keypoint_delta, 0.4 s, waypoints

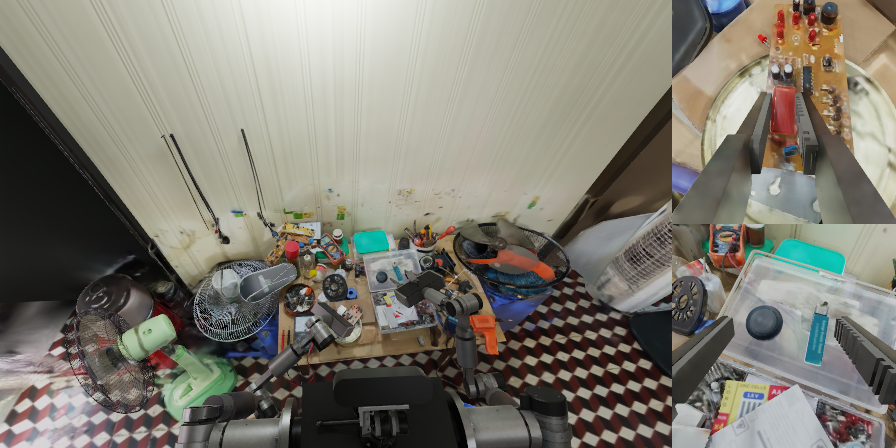R 228 1041 612, -34 60 72, 88 -8 47, 62. L 12 1221 522, 35 84 41, 76 0 -65, 15. Camera 1294, -2 76 65, 100 2 0

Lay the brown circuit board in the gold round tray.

R499505498495499499503499503 L468500473488501509511500490
